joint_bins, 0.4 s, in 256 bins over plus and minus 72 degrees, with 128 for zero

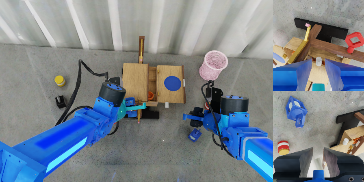R joints 1 101 44 2 -18 14, 386 -193 110, 53 30 -79, 3 93 37, 23. L joints -25 114 61 1 4 -31, 416 28 109, 51 -33 -79, 2 93 -37, 25. Camera 145 4 802, 42 0 -91, 1 -100 1

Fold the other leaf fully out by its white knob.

128 128 128 128 128 128 74 128 130 129 129 127 127 0
